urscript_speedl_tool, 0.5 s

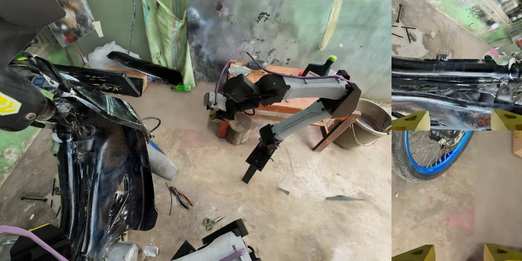R 66 546 484, -66 68 33, 6 -39 92, 31. L -266 367 20, -71 45 53, 3 -74 67, 39. Camera 1151, 0 81 58, 100 0 0

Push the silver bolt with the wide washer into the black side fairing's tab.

speedl(in_tool([-0.034, 0.100, 0.008, -0.15, -0.11, 0.42]), a=5) # right
rq_move(173) # right
speedl(in_tool([0.000, 0.000, 0.000, 0.00, 0.00, 0.00]), a=5) # left
rq_move(147) # left
